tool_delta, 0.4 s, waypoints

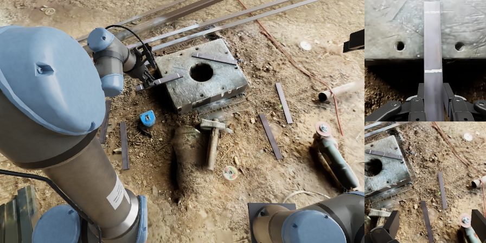R 385 324 307, 2 87 50, 100 -1 -2, 88. L -122 729 499, 39 91 15, 37 0 -93, 25. Camera 831, 0 92 40, 100 -1 0

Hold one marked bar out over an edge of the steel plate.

L499499503500500500475
